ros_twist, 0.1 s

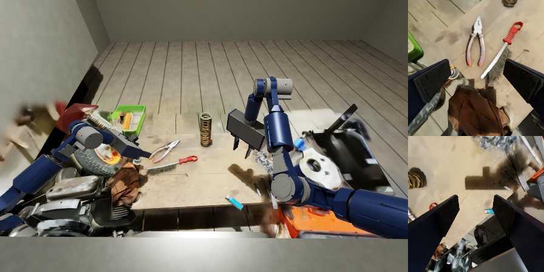R 563 -159 191, 1 -1 -100, -71 -70 0, 53. L 610 284 130, 39 -32 -86, -63 -78 0, 83. Base. Camera 118 -2 781, 67 0 -75, 0 -100 0

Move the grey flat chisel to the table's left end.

right_twist: {linear: {x: 0.000, y: 0.000, z: 0.000}, angular: {x: 0.00, y: 0.00, z: 0.00}}
right_gripper: {position: 0.052}
left_twist: {linear: {x: -0.004, y: 0.000, z: -0.004}, angular: {x: 0.00, y: 0.00, z: 0.00}}
left_gripper: {position: 0.081}
cmd_vel: {linear: {x: 0.000, y: 0.000}, angular: {z: 0.00}}
